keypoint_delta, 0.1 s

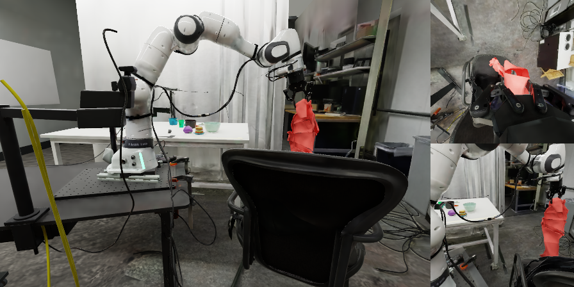R 430 44 1005, 30 95 5, 91 -28 -30, 56. Camera 330, 0 24 97, 100 0 0

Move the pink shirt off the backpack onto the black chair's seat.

R512505506543488493470508514
